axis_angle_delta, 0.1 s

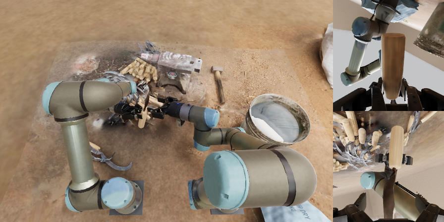R 390 114 473, 44 83 -33, -80 53 27, 87. L 384 177 384, -43 -86 28, 78 -51 -35, 35. Camera -87 48 1197, 52 0 -86, -1 -100 0

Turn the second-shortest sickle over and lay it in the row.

right position: 0.3 0.3 -0.2; rotation: 0.39 -0.26 -0.88 1.3; gripper: 5.6
left position: 0.0 0.0 0.0; rotation: 0.33 0.79 0.52 0.1; gripper: 0.0
